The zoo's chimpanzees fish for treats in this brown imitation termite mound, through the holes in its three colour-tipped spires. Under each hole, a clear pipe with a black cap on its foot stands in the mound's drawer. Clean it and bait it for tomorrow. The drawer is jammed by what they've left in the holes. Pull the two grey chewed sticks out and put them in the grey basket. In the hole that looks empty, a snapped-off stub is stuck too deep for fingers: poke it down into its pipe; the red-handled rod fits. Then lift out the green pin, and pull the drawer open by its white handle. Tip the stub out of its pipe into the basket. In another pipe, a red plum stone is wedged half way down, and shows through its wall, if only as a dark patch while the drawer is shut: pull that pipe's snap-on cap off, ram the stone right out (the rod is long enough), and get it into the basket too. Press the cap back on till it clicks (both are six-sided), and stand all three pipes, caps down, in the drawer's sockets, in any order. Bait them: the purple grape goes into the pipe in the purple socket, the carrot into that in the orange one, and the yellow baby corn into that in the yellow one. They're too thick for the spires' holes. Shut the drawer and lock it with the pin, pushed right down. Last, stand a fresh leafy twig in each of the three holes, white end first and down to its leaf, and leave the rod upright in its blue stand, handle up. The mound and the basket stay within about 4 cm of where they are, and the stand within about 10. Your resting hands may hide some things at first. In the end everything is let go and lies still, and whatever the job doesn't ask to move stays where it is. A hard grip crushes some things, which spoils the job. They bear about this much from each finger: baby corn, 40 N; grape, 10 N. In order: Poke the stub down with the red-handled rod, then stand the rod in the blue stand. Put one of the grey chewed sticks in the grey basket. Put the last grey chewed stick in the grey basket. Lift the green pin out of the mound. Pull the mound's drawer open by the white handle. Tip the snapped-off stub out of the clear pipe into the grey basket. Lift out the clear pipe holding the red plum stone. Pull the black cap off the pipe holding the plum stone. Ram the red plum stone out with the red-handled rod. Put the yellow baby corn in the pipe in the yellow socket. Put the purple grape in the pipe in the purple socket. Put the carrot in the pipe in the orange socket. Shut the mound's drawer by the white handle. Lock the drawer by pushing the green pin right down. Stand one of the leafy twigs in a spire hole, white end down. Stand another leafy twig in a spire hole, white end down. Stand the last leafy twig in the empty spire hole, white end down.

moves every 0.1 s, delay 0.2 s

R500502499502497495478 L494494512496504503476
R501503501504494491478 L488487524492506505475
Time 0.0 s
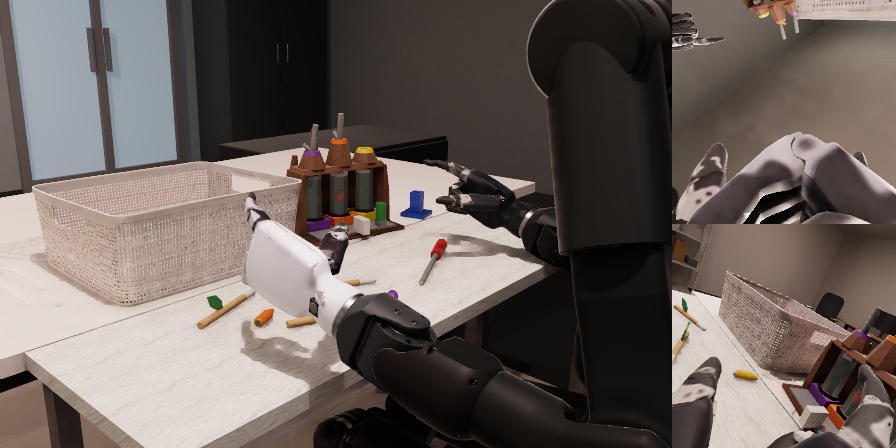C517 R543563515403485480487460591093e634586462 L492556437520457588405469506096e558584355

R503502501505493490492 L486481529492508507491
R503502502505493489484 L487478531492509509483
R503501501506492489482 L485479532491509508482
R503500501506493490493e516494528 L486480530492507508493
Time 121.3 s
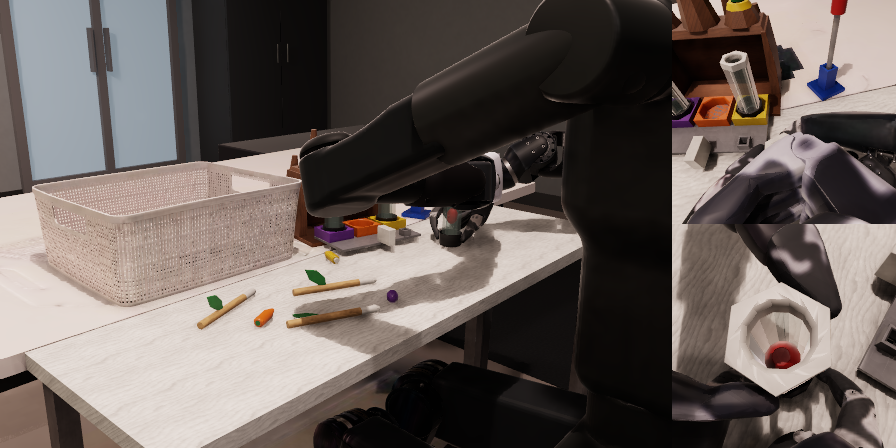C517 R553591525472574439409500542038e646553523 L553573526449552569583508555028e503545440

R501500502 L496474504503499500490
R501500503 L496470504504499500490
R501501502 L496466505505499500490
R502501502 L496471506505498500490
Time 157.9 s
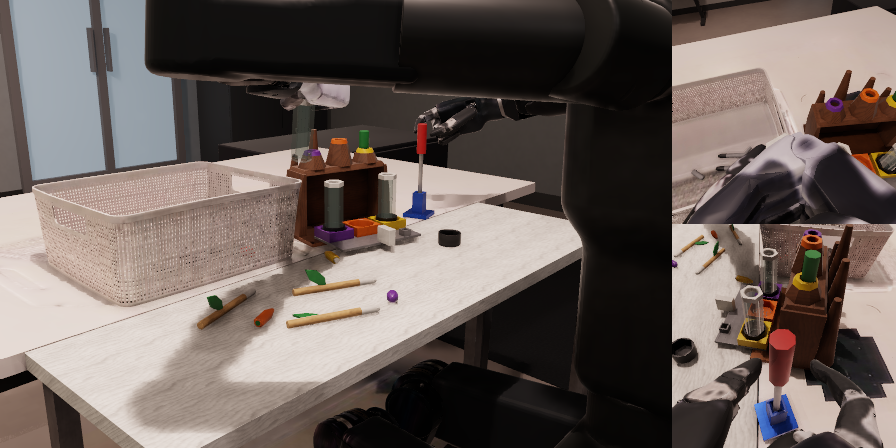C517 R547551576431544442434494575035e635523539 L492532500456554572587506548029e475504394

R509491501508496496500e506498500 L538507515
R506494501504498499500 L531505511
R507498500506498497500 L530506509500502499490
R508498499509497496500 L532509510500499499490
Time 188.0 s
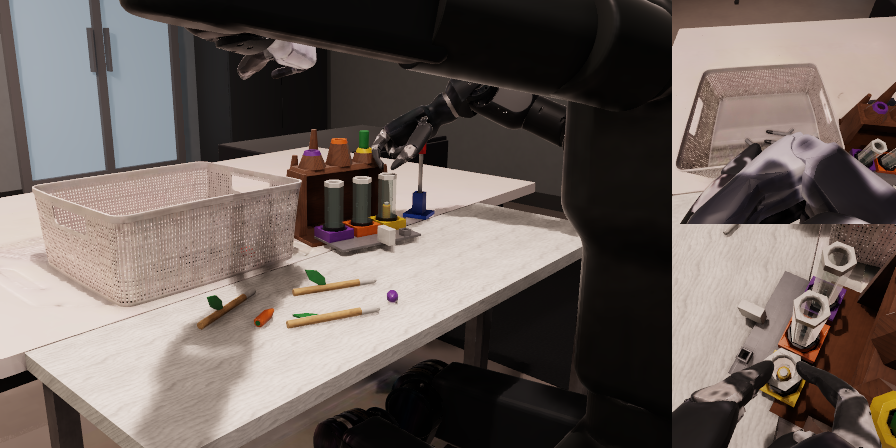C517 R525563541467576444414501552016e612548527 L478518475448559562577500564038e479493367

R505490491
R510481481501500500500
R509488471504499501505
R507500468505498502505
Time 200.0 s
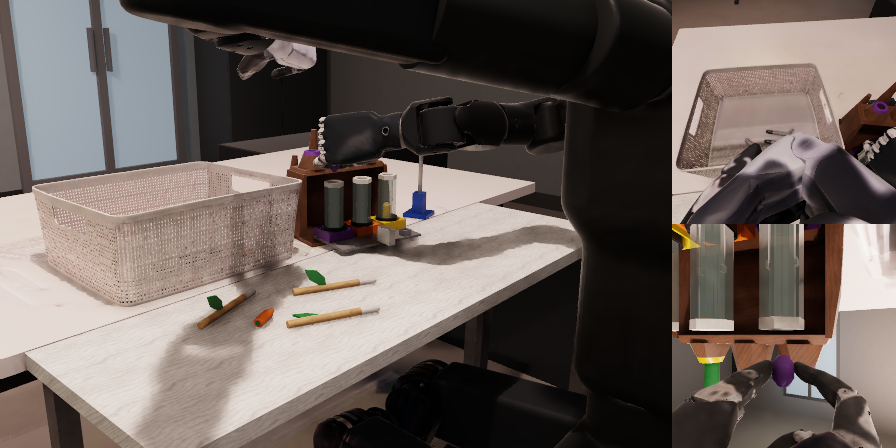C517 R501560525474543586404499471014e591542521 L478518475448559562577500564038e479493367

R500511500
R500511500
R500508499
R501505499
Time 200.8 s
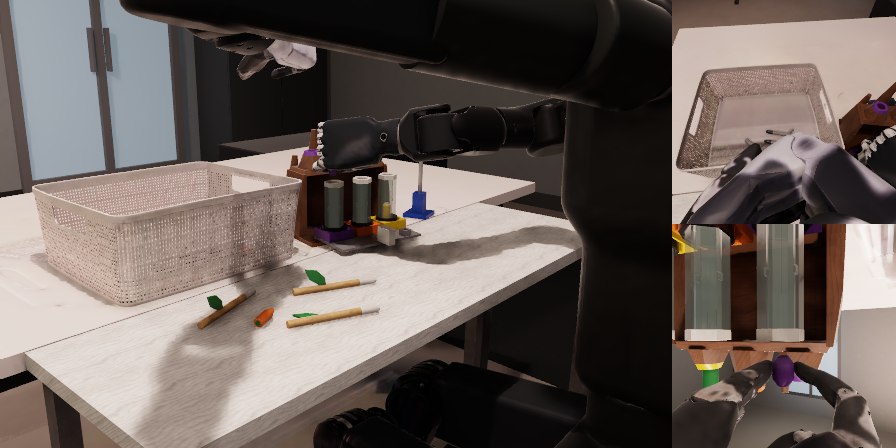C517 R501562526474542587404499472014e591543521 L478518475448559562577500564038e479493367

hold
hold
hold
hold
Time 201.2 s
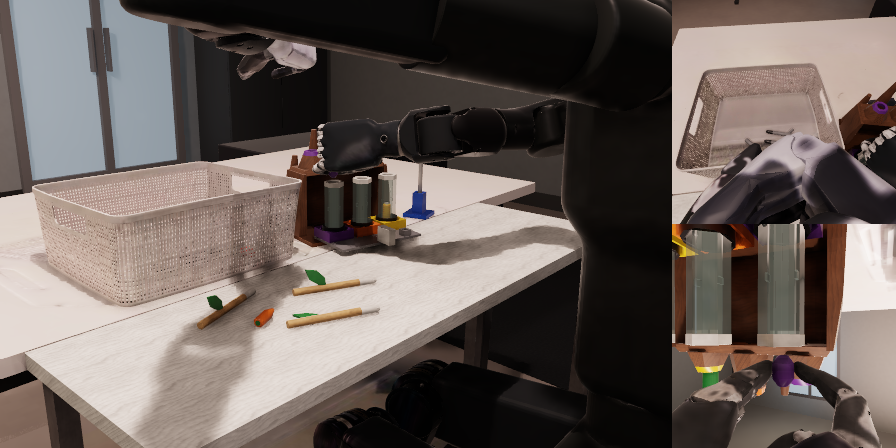C517 R501562526474542587404499471014e591543521 L478518475448559562577500564038e479493367

R501502499
R501503499
R501505499
R500505499
R500504499
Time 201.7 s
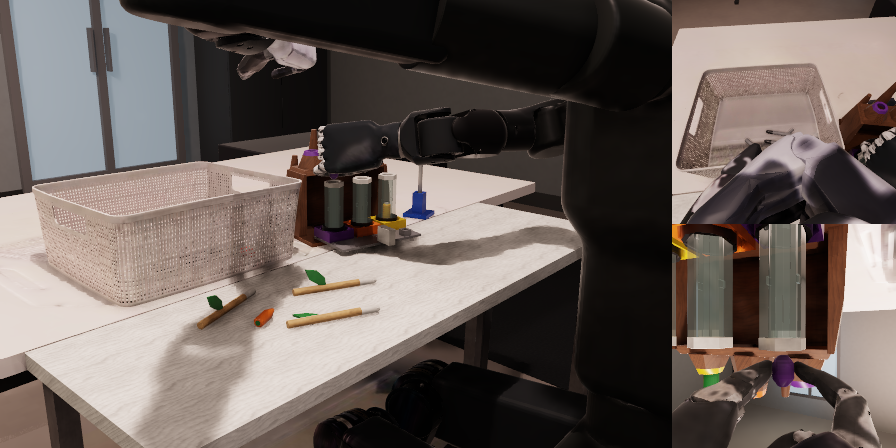C517 R501563526474542587404499471014e592543521 L478518475448559562577500564038e479493367

R500502499
hold
hold
R500500500499499500515
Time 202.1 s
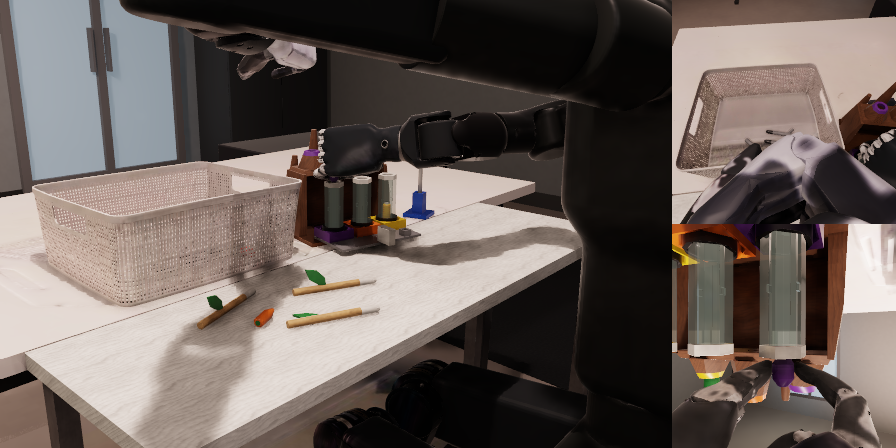C517 R501564526474542587404499471014e592544520 L478518475448559562577500564038e479493367

R500500500499500500515
R501500501500500500507
hold
hold
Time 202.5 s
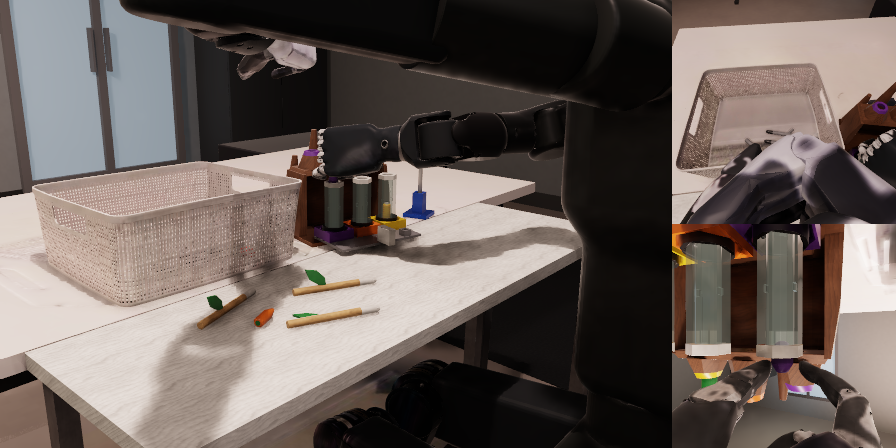C517 R501564526473542587404499470020e592544520 L478518475448559562577500564038e479493367

hold
R509489496499500500505
R517479491498499500505
R527484497497496500509
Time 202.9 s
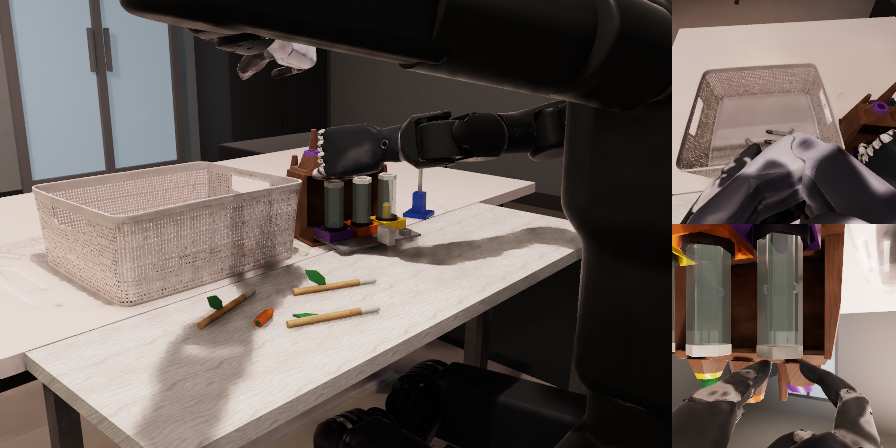C517 R501564525473542587404499471021e593544521 L478518475448559562577500564038e479493367

R534494506495494499508
R540500514495494499505
R529502514498497499500
R529504516499497498500
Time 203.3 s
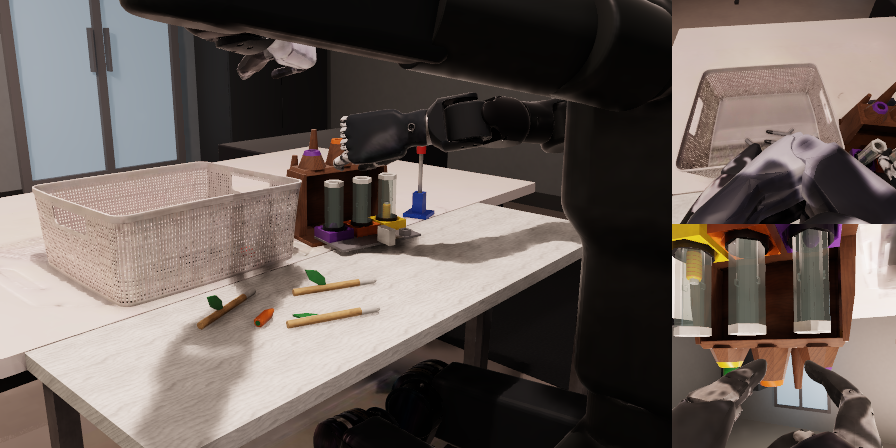C517 R511560523467548581407497464028e600542526 L478518475448559562577500564038e479493367

R532504515498495498500
R539504520498495497500
R530504518499497498500
R530504518500497498500
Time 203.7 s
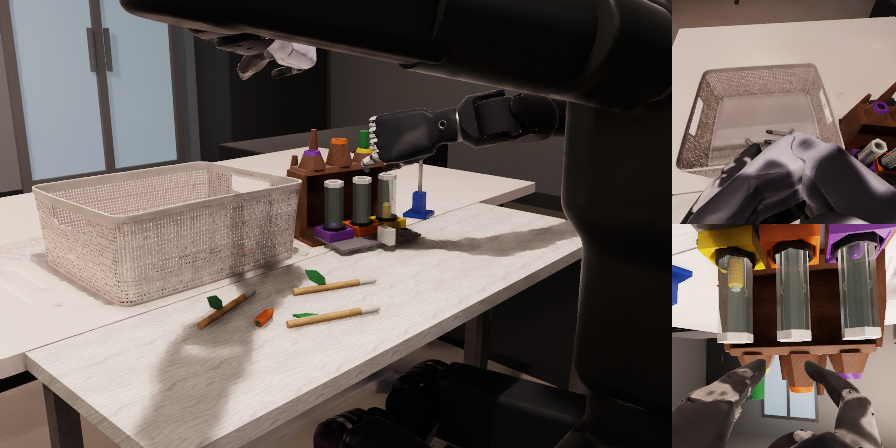C517 R522561527462552577410497458028e614539532 L478518475448559562577500564038e479493367

R533505517499496498500
R539505521499496497500
R530504518500498497500
R530504519500499497500
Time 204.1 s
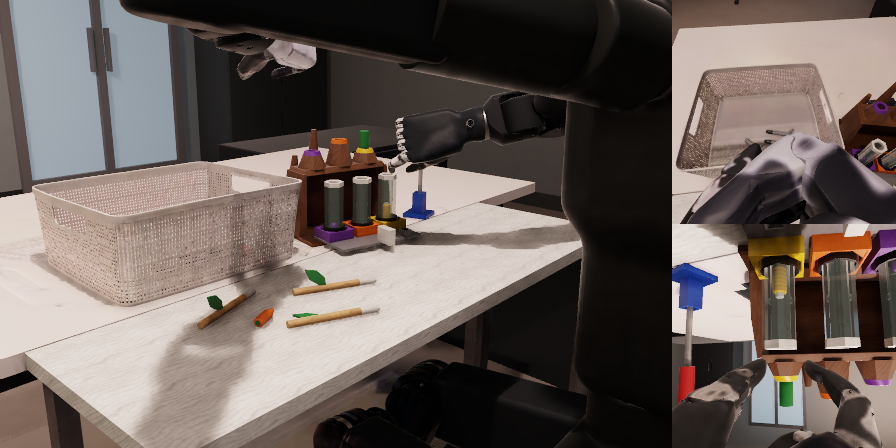C517 R532563531458554572413497451028e629535535 L478518475448559562577500564038e479493367

R532505518498497498500
R536506521498498497500
R530505519499500497500
R526504517500501498500
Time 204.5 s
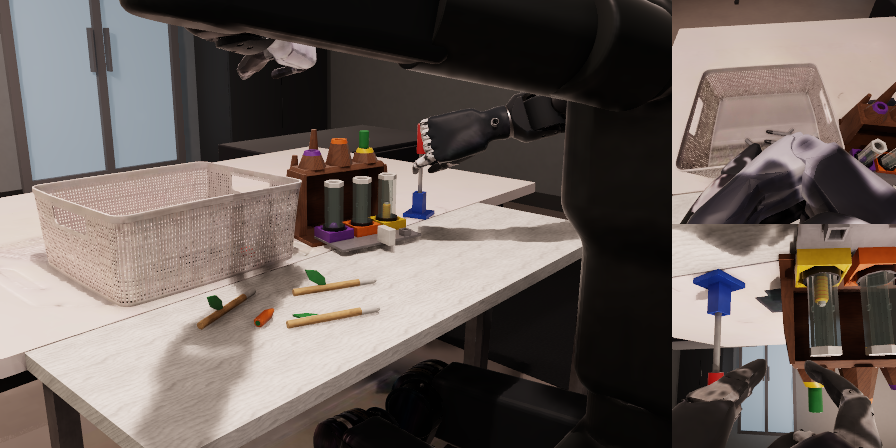C517 R541564535455557569415497447028e641531536 L478518475448559562577500564038e479493367

R523504513499500498500
R521504512
R517502511499500498500
R514502509
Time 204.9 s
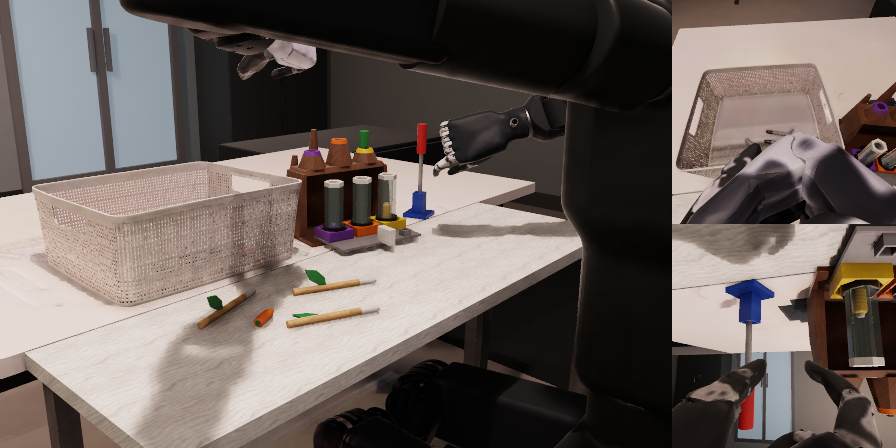C517 R551566540455559567416498445028e650526535 L478518475448559562577500564038e479493367

R511501508
R510501506
R509501505499500500500
R508500505
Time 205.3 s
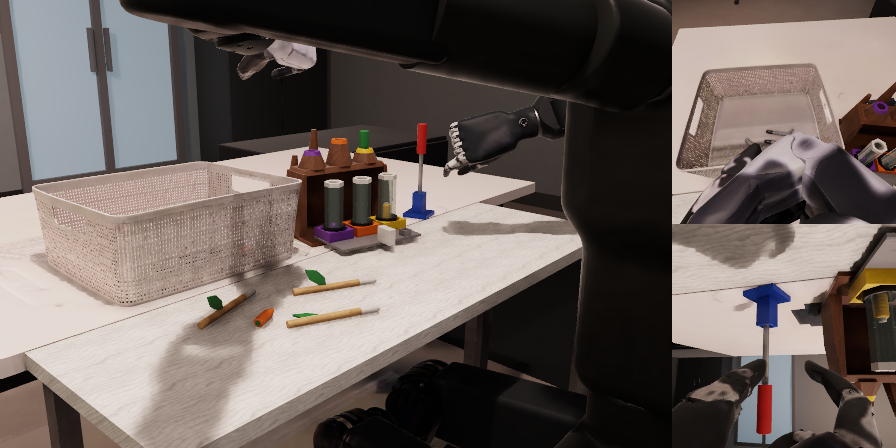C517 R556566544456561566417499445028e655523535 L478518475448559562577500564038e479493367

R508500506
R506500504
R503500503
hold
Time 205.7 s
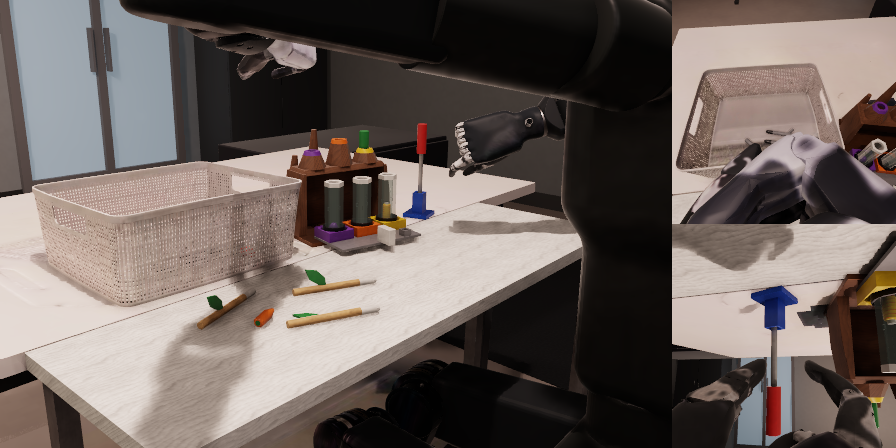C517 R559567545456561565417499445028e658522534 L478518475448559562577500564038e479493367

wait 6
L501500502501500500500e499502501
L503499506502500499500e498505504
L506498512504499497500e496509509
L509498517505498495500e494515513
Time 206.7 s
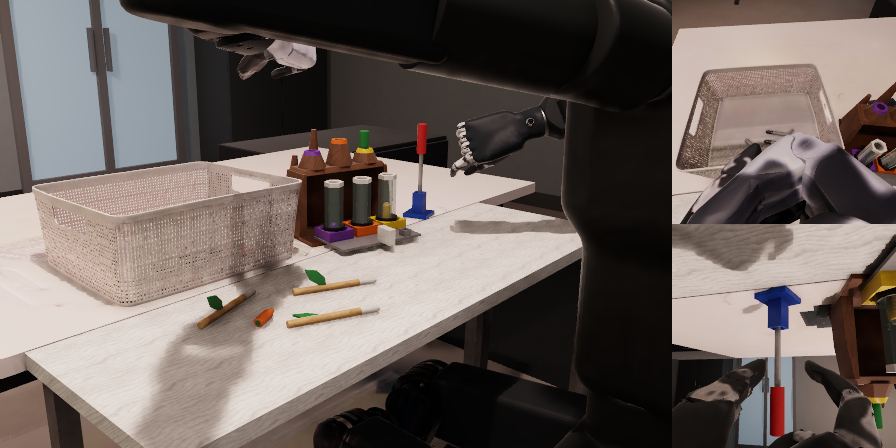C517 R559567545456561566416499445028e658521534 L478518475448559562577500564038e479494367

L515499522506499492500e492521518
L518498524508498489500e492528521
L518499525509497486500e493535523
L518500524509496483500e494542525
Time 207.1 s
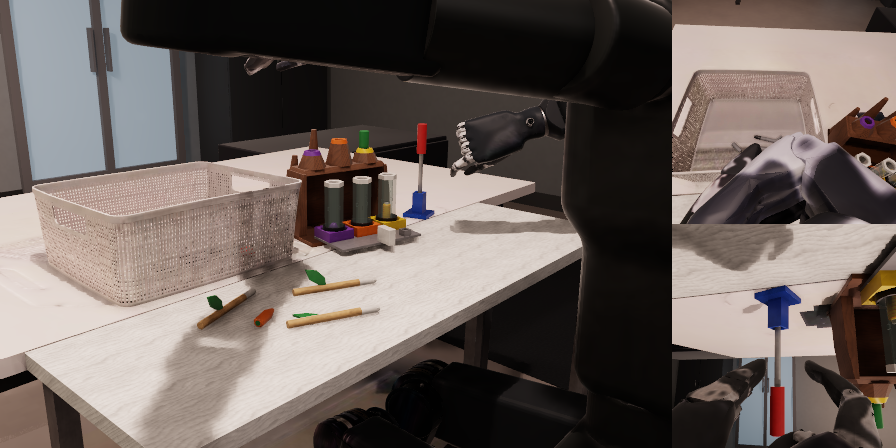C517 R559567545456561566416499445028e658521534 L480516481449558564574490567038e477500372

L515502522510495480500e497549525
L512503518510493476500e501556523
L506507512510491472500e506562521
L500510505509489469500e513567518
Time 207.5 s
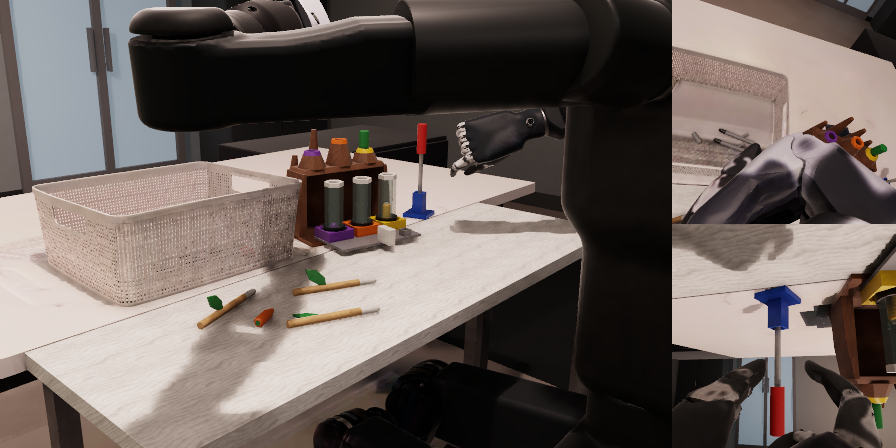C517 R559567545456561566416499445028e658521534 L485514490456559568563466570038e476514380

L492518498508487466500e519570514
L486525490507486463500e527572511
L482535482505485460500e534572506
L479544474504483459500e541570502
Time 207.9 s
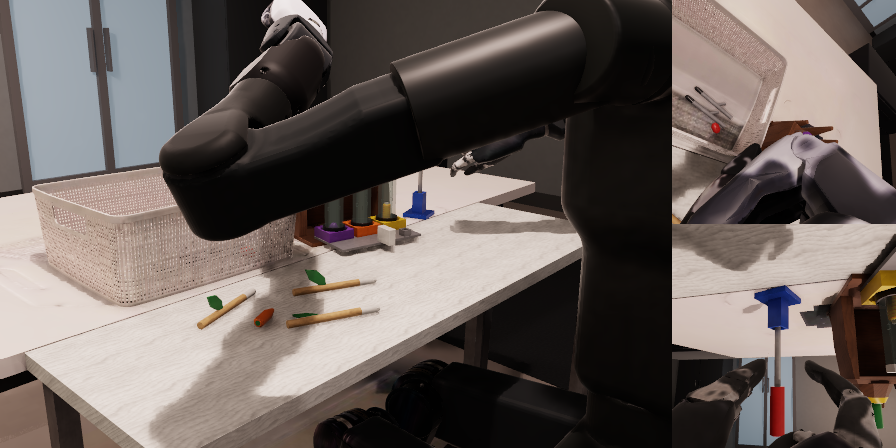C517 R559567545456561566416499445028e658521534 L482517492470565569531438572038e480538387

L479552467503483458500e547566499
L482560461502483457500e553562495
L486565456502483458500e556556493
L493567452501484460500e559550491
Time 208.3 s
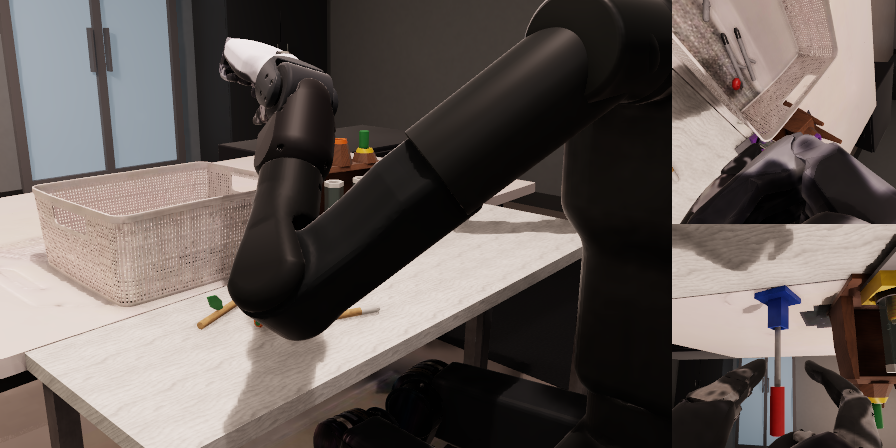C517 R559567545456561566416499445028e658521534 L474532481491573568479432570038e494562388

L500568450500484461500e560542490
L506565450501485464500e558535489
L512559452501487468500e555528489
L515553455500488471500e551522490
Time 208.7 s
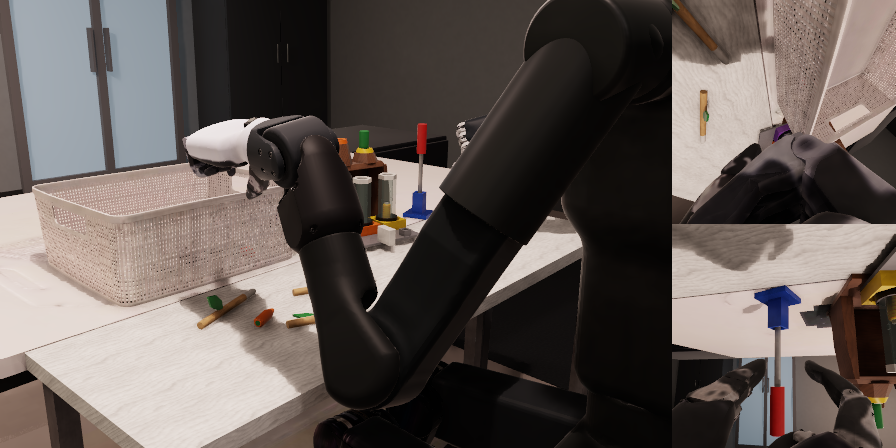C517 R559567545456561566416499445028e658521534 L471556464514571569434455560038e514579386

L517545460500489475500e544516492
L517535468501491480500e537512493
L514526476501493485500e528508495
L510516485500496491500e518505497
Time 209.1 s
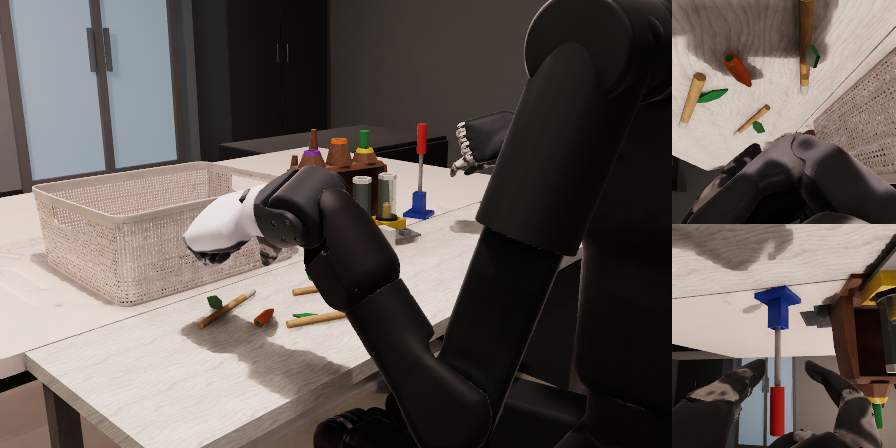C517 R559567545456561566416499445028e658521534 L475572449527564572416479549038e530587383

L505508493500498496500e509502499
L502503497
L501501499
hold
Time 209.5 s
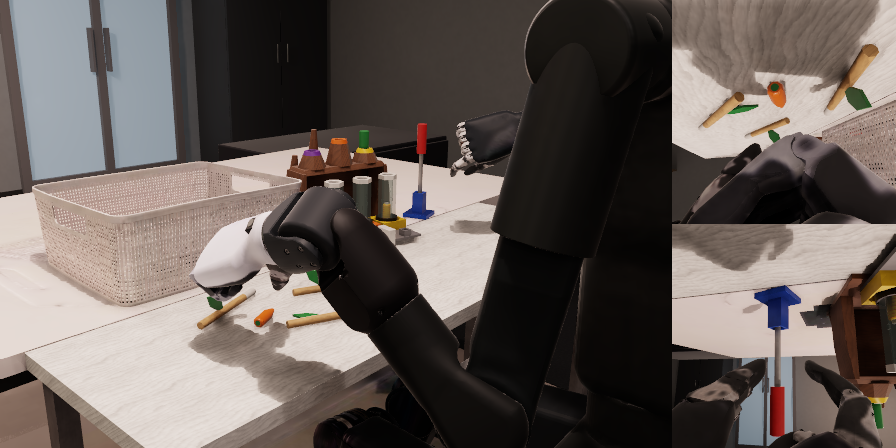C517 R559567545456561566416499445028e658521534 L479579443530560574411490544038e537589382

hold
L502511499497499498492
L503519499494498497492
L503522500494498496500
L504514502497499497500e509503513
L502512501e511503514
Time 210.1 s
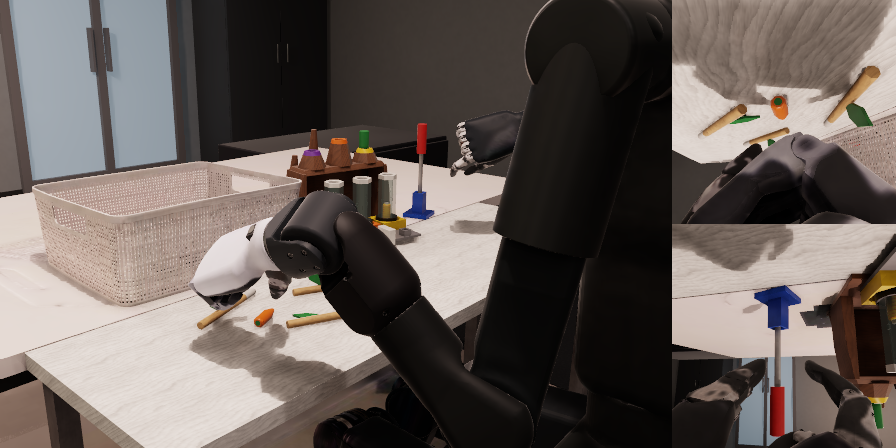C517 R559567545456561566416499445028e658521534 L479583442529562573409493542034e539589382

L501512501499500499500
L500512500
L499510499
L500507500
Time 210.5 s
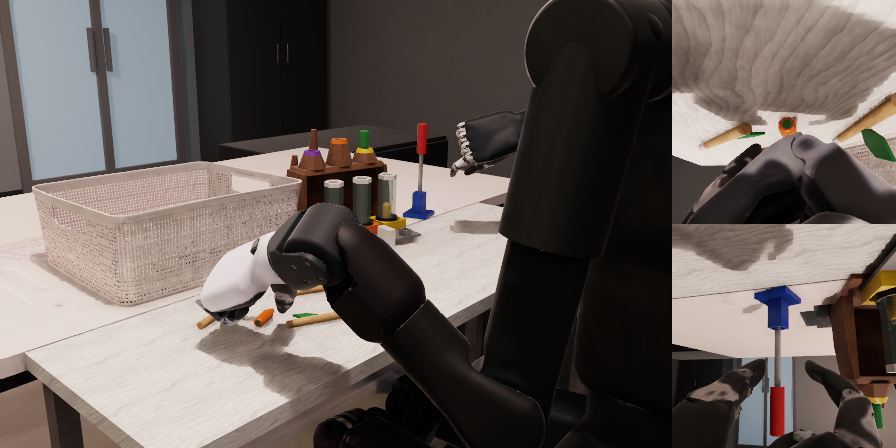C517 R559567545456561566416499445028e658521534 L480588443531563571409497542034e542590385

L500507500
L500507500e507501505
L501506500e506501506
L500506500
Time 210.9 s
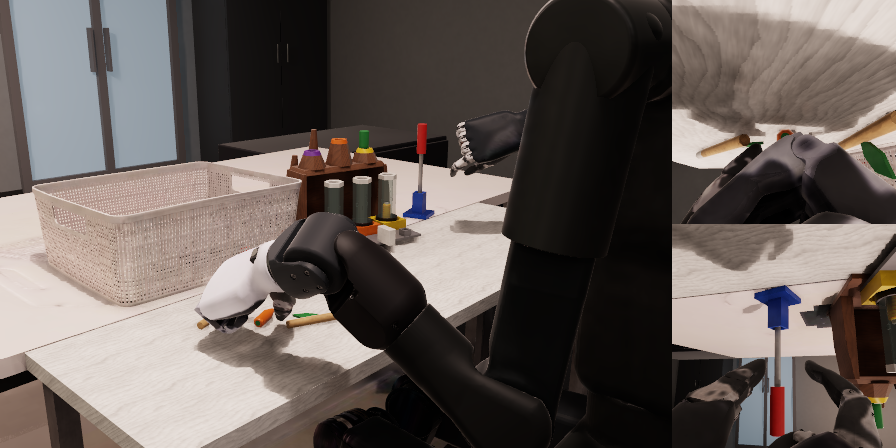C517 R559567545456561566416499445028e658521534 L480590443531563571409497542034e543590385

L500506500
L500506500
L500503499
L500502499
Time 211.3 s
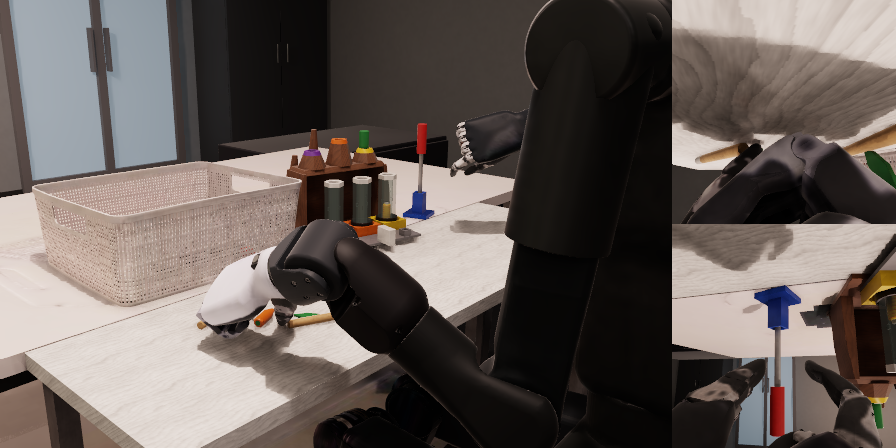C517 R559567545456561566416499445028e658521534 L480592443531563571409497542034e545591387

L500502500
L500502500
L500502499
L500502499
L500502499
L500502500
L500502500
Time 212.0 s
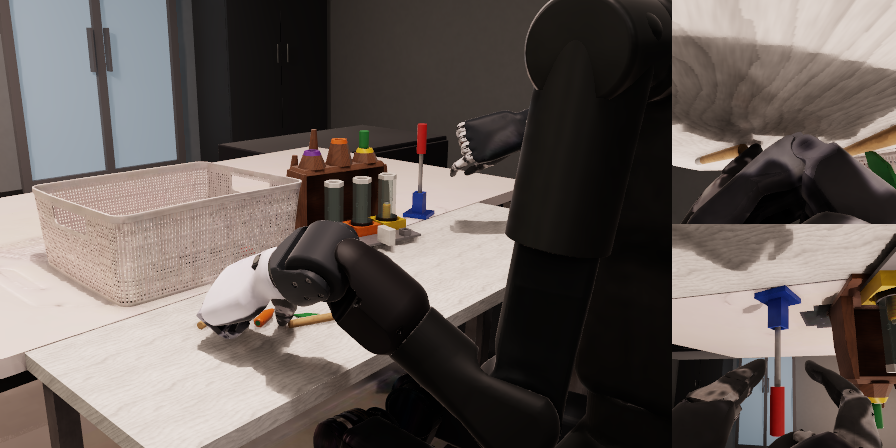C517 R559567545456561566416499445028e658521534 L480592443531563571409497542034e545591387

L500502499
L499502499
L499502499
L499502499500500500470
L499502499500500500470
L500501500500500500495
L500500500500500500495
L500500500500500500495
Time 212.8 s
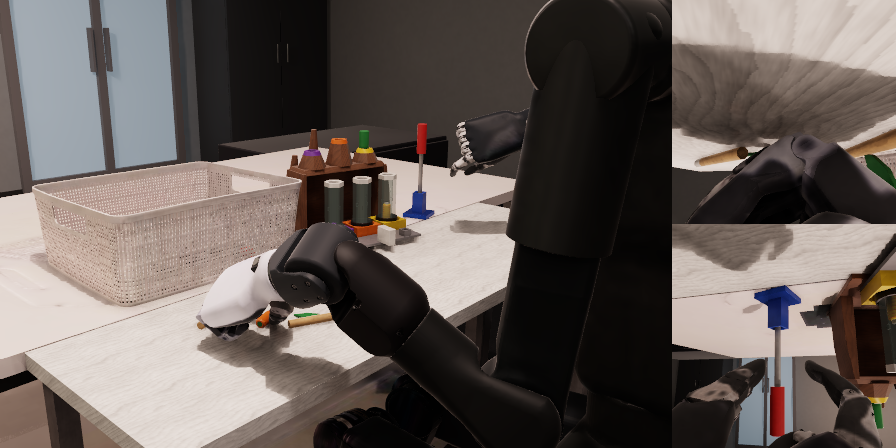C517 R559567545456561566416499445028e658521534 L480592443531563571409497542012e545591386

L499488499500501500495
L497476498501502501495
L497469500502504502495
L496466501503504503495
L497477501503503502495
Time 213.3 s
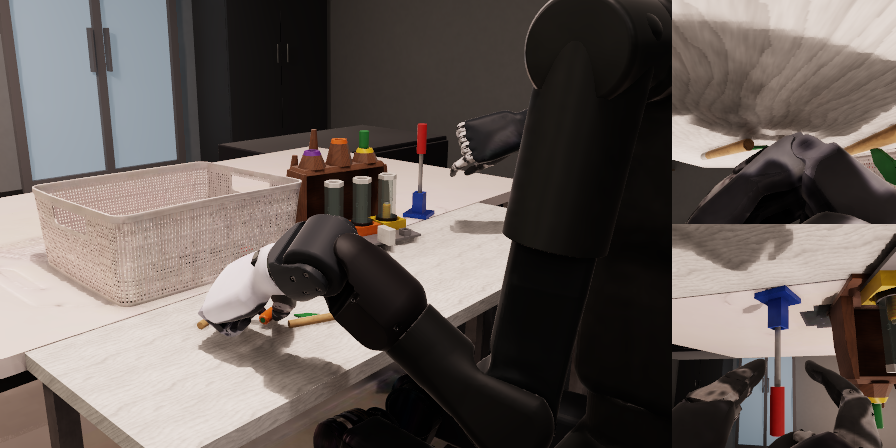C517 R559567545456561566416499445028e658521534 L481589443533563570410499544012e543590386

L497487502502501502495
L499494501
L500495501
L501496501
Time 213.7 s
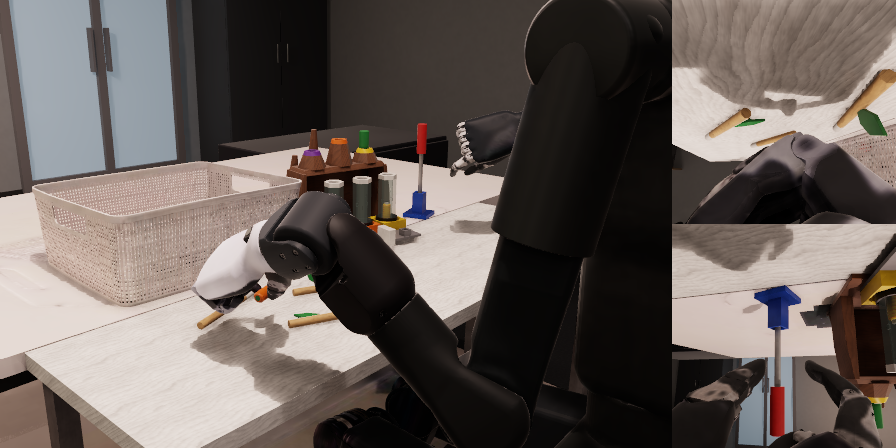C517 R559567545456561566416499445028e658521534 L480583443534562570411496546012e538589386

L500496501
L500497501
L500498501
hold
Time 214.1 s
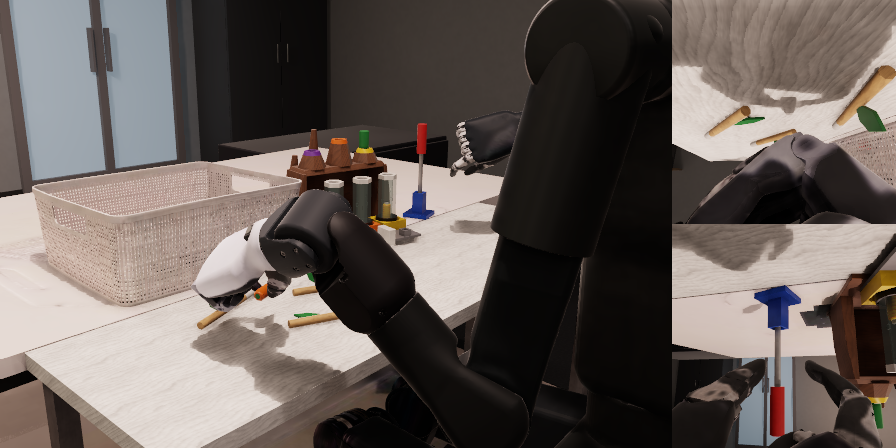C517 R559567545456561566416499445028e658521534 L480583443534562571411496546012e538589386

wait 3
L501494503498505506495
L502489506495510513495
L502485508494513517495
L502485509494513517495e479492480
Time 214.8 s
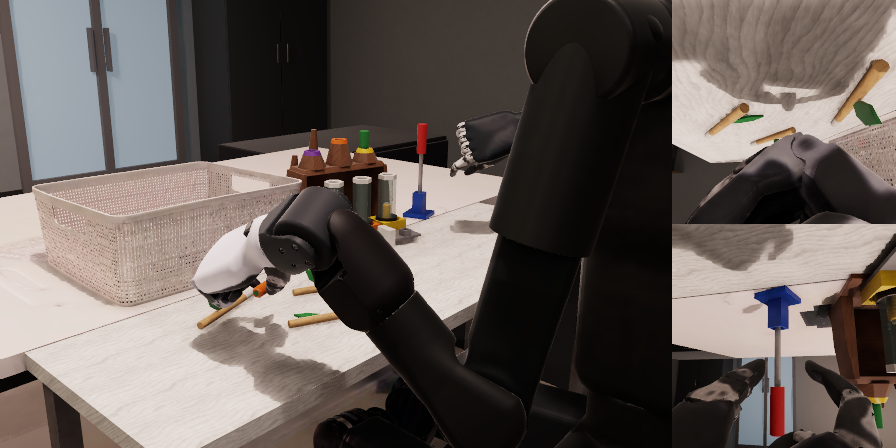C517 R559567545456561566416499445028e658521534 L480581443533565569413493549012e536589385

L503485511493513517495e477491481
L506487512492513516495
L508487519493512516495
L510486524493512516495
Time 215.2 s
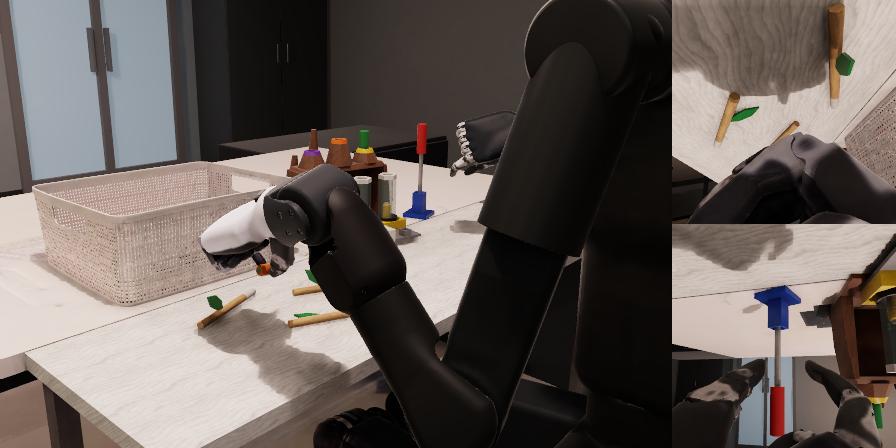C517 R559567545456561566416499445028e658521534 L481576447529577557426481564012e529586381

L515485530494513515495e474489506
L517484534495514515495e472487508
L510489522497509511495
L510489523497508510495
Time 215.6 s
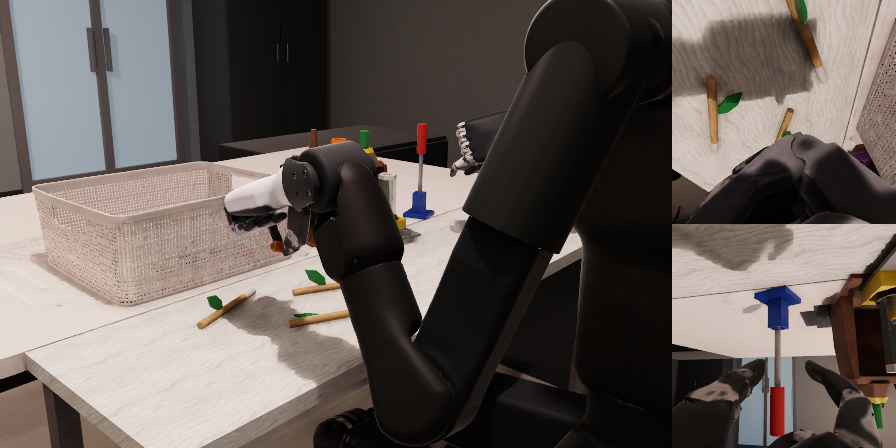C517 R559567545456561566416499445029e658521534 L486571456521587544442475577012e522584383

L512488528496509512495
L513489526497509510495e481489516
L513489527497509510495e480487517
L514489531495510512495
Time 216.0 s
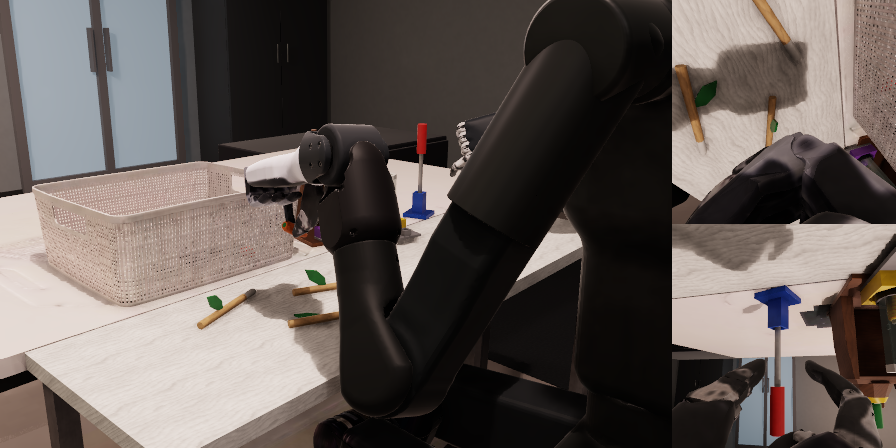C517 R559567545456561566416499445029e658521534 L489568465513592537454472584012e515580388

L512489528496509510495
L513489529496509510495
L514488533495509512495e483483530
L513489529497508510494e483482524
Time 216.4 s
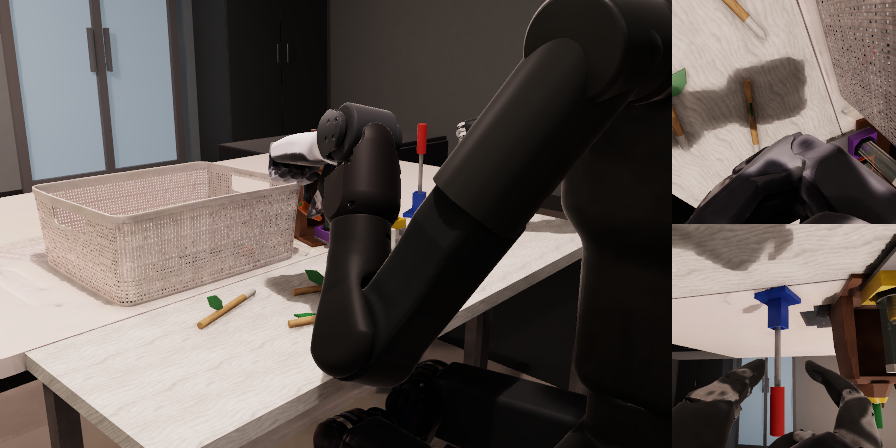C517 R559567545456561566416499445029e658521534 L494564474504595531468472590012e509576396

L514488529497509510494
L515488531496509511494
L515488531496509510494
L516487532496510511494e489478530
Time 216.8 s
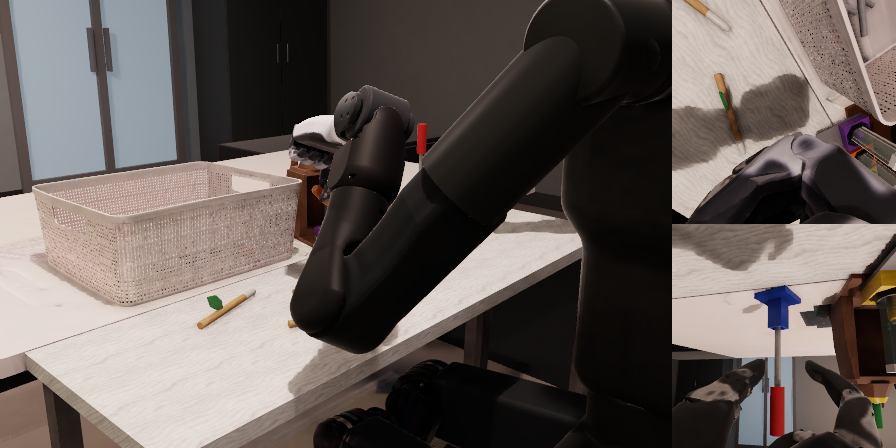C517 R559567545456561566416499445029e658521534 L499561485494597525481474595012e504570406

L515487533496510512494e487474530
L513487530497509511494
L514486531497509511494
L516487534496510512494
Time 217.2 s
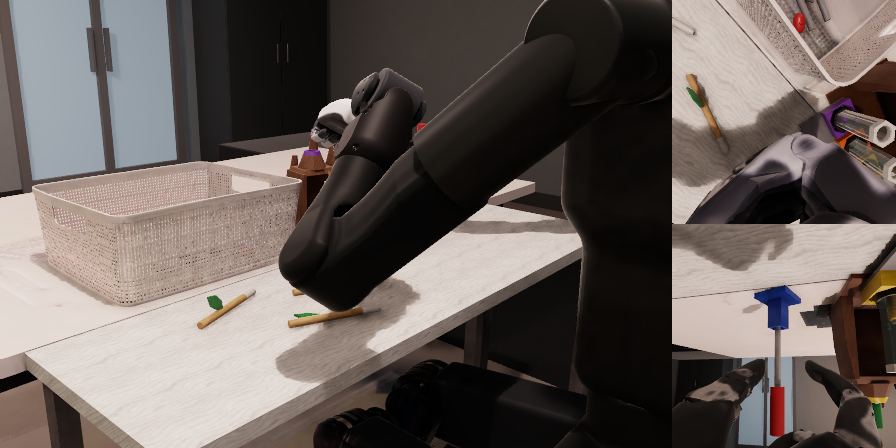C517 R559567545456561566416499445029e658521534 L504558496484597520496479598012e501563417

L515488531497509511494
L515487531497509511494e495471527
L516488533496510512494e494466528
L513489528497509511495
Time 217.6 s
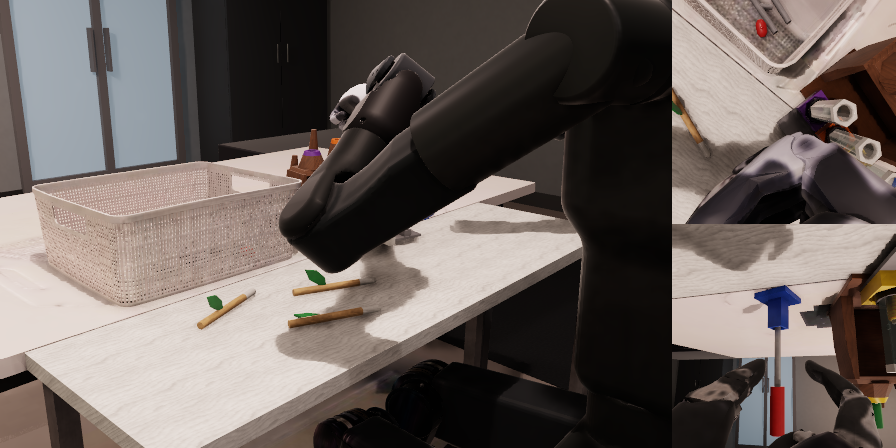C517 R559567545456561566416499445029e658521534 L509554507473595517509485598012e500555427

L513489530497510512495
L515491534495511513495
L513494526496508509495e500469521
L510497525496509510495e498468517
